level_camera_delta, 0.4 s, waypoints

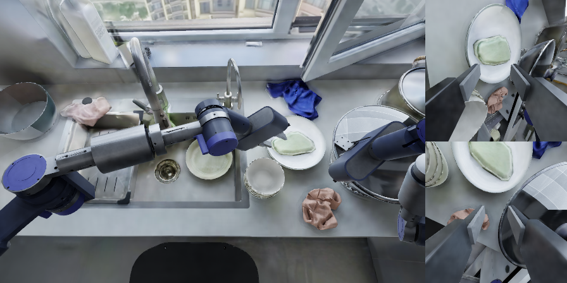R 328 600 211, 4 98 21, 78 -16 61, 33. L 175 639 295, 63 76 13, 74 -64 18, 45. Camera 965, -3 91 42, 100 3 0

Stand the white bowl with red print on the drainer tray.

R500500500500500500501 L448459431490481527501
